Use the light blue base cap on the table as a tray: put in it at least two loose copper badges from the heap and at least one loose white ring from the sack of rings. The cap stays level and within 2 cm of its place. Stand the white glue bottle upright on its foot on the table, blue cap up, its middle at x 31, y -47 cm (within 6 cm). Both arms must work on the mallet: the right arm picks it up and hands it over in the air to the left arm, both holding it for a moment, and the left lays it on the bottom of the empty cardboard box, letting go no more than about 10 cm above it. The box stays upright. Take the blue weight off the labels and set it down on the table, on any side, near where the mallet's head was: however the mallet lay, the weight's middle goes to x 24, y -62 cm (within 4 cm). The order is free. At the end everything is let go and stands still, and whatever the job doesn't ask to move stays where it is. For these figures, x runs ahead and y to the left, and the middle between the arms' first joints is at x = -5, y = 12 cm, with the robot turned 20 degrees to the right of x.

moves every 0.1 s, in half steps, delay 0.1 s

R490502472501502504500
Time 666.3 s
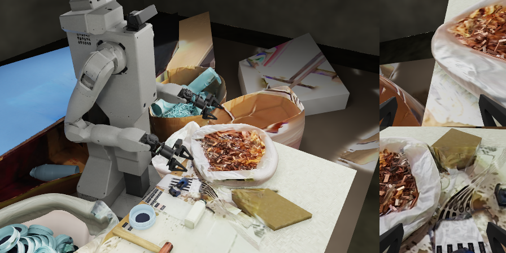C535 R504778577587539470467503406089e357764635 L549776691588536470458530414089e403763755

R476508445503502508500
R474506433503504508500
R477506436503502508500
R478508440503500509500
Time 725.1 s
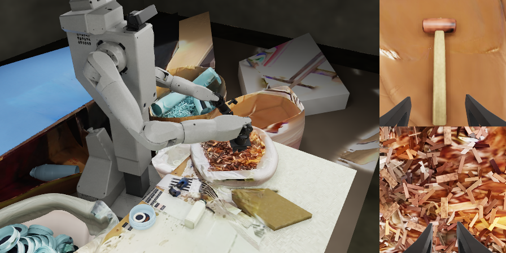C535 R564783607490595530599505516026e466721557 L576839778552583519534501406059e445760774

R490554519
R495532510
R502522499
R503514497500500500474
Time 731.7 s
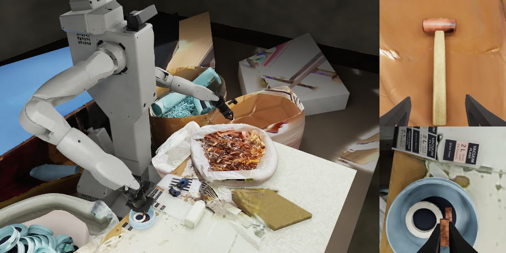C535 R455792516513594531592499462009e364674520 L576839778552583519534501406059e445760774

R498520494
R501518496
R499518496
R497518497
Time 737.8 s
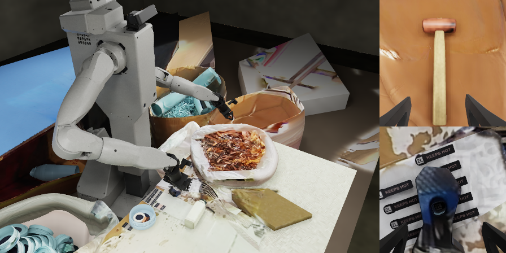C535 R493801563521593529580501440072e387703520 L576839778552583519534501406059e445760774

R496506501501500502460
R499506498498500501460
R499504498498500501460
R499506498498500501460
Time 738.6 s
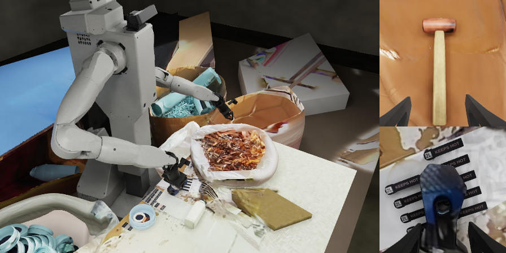C535 R489798564517594528580504440050e386701520 L576839778552583519534501406059e445760774

R516458496500500494490
R508476504
R503486508
R503486508
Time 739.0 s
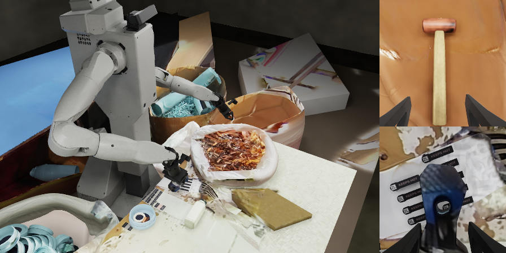C535 R491792562519594527579501439050e385698519 L576839778552583519534501406059e445760774

R504486505
R504486505
R504488505
R505492502
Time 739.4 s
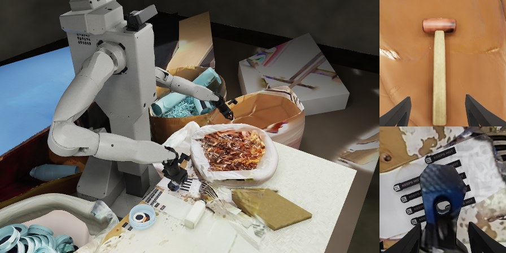C535 R491792563519594528580502439050e385698519 L576839778552583519534501406059e445760774

R504494501
hold
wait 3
R500492470
R498484443
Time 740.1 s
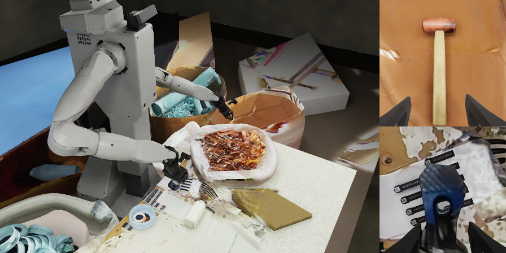C535 R491790563519594529580502440050e384697519 L576839778552583519534501406059e445760774

R499482422
R501482410
R499484415
R498484424
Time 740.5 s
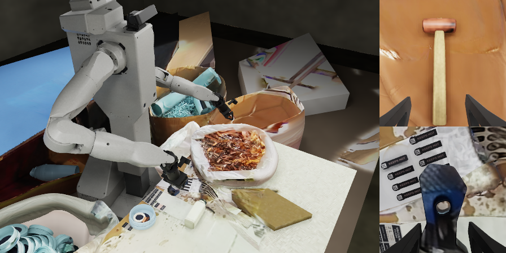C535 R491787550520594529580502440050e382693518 L576839778552583519534501406059e445760774

R499488422
R500488417
R500490417
R497492416
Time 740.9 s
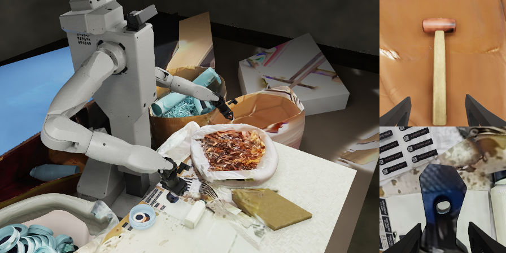C535 R491784536519594530580502440050e381690518 L576839778552583519534501406059e445760774

R498494418
R498496418
R500500417
R500504417
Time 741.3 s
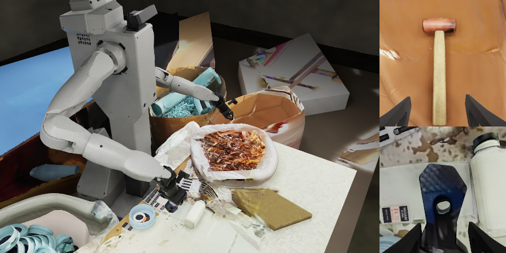C535 R490783521519594529580502440050e381689518 L576839778552583519534501406059e445760774

R501506421
R499512422
R502514423
R500516423e518532504
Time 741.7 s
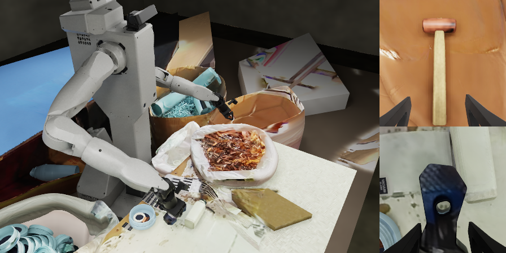C535 R489785506519594529580502440050e383691518 L576839778552583519534501406059e445760774

R501520425e524536506
R494532424
R483544423
R486552450
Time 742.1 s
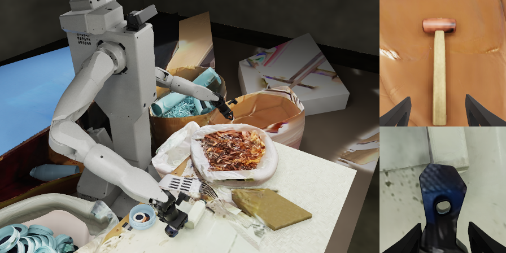C535 R490787491520594529580501440050e387697518 L576839778552583519534501406059e445760774

R499548468
R505544483
R502538487
R500532489
